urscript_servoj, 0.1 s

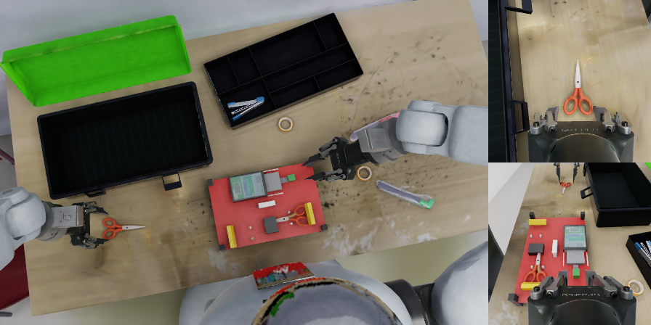R joints 12 24 -97 109 38 -1 -26, 292 -136 120, 2 67 -75, 100 -3 -1, 28. L joints -15 -19 110 -94 -19 -3 32, 281 339 16, -5 -34 -94, -99 15 0, 59. Camera 95 49 1343, 20 -4 -98, -21 -98 0
servoj([0.2061, 0.4158, -1.6904, 1.8966, 0.6646, -0.0129, -0.4551]) # right
rq_move(185) # right
servoj([-0.2620, -0.3274, 1.9159, -1.6467, -0.3339, -0.0497, 0.5508]) # left
rq_move(107) # left

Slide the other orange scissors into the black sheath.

rq_move(184) # right
servoj([-0.2318, -0.3176, 1.8793, -1.6452, -0.3219, -0.0500, 0.5625]) # left
rq_move(104) # left
